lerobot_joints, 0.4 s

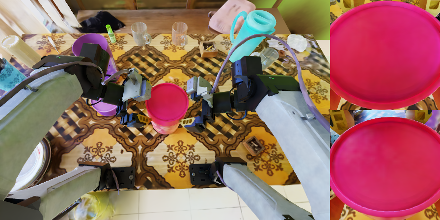R joints -3 66 47 -61 -59 -76, 200 -72 179, 14 85 -51, 98 -18 -2, 94. L joints -6 78 56 -63 56 83, 211 36 177, -4 -83 -55, -100 6 -1, 94. Camera 30 3 574, 37 -4 -93, -4 -100 2
{"right_j1.pos": -3.4, "right_j2.pos": 66.0, "right_j3.pos": 46.9, "right_j4.pos": -60.7, "right_j5.pos": -58.5, "right_j6.pos": -76.5, "right_grip.pos": 100, "left_j1.pos": -6.5, "left_j2.pos": 77.6, "left_j3.pos": 56.1, "left_j4.pos": -62.8, "left_j5.pos": 56.3, "left_j6.pos": 83.4, "left_grip.pos": 100}

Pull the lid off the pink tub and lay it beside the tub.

{"right_j1.pos": -2.5, "right_j2.pos": 65.5, "right_j3.pos": 57.9, "right_j4.pos": -71.0, "right_j5.pos": -60.4, "right_j6.pos": -75.2, "right_grip.pos": 100, "left_j1.pos": -7.9, "left_j2.pos": 77.6, "left_j3.pos": 68.0, "left_j4.pos": -75.0, "left_j5.pos": 57.9, "left_j6.pos": 81.8, "left_grip.pos": 100}
